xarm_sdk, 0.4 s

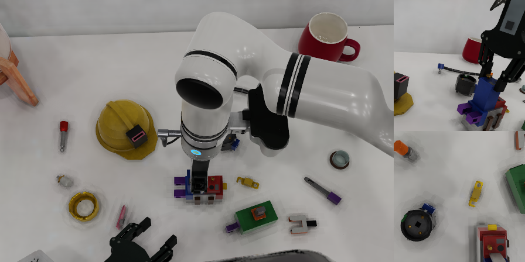R 336 -7 97, 1 5 -100, -99 11 -1, 28. L 256 69 58, 62 -71 -34, -66 -70 26, 52. Camera 98 21 775, 43 -5 -90, -12 -99 0
right.set_servo_cartesian([335.7, -7.2, 97.3, -179.7, 3.2, -96.1])
right.set_gripper_position(381)
left.set_servo_cartesian([255.5, 68.7, 58.3, 142.4, -64.9, -8.4])
left.set_gripper_position(706)

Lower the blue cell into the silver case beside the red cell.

right.set_servo_cartesian([335.0, -7.0, 85.1, -179.8, 3.2, -96.1])
right.set_gripper_position(229)
left.set_servo_cartesian([255.4, 68.6, 58.1, 142.3, -64.9, -8.2])
left.set_gripper_position(715)
